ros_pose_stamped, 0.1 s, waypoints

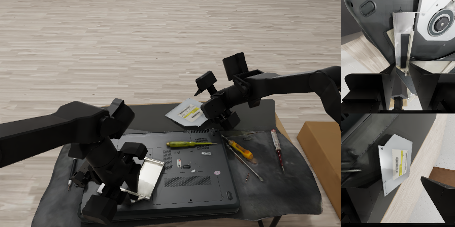R 525 -134 48, 55 42 -72, 57 45 69, 85. L 234 116 59, -14 -25 -96, 88 -47 0, 24. Camera -42 64 583, 71 -11 -70, -15 -99 0
right_pose: {position: {x: 0.5254, y: -0.1342, z: 0.0484}, orientation: {x: 0.406, y: 0.835, z: 0.334, w: 0.166}}
right_gripper: {position: 0.0852}
left_pose: {position: {x: 0.2340, y: 0.1157, z: 0.0592}, orientation: {x: 0.848, y: 0.510, z: -0.126, w: 0.074}}
left_gripper: {position: 0.0240}

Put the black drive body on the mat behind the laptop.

right_pose: {position: {x: 0.5208, y: -0.1372, z: 0.0416}, orientation: {x: 0.411, y: 0.845, z: 0.308, w: 0.152}}
right_gripper: {position: 0.0860}
left_pose: {position: {x: 0.2341, y: 0.1155, z: 0.0671}, orientation: {x: 0.848, y: 0.511, z: -0.125, w: 0.070}}
left_gripper: {position: 0.0000}
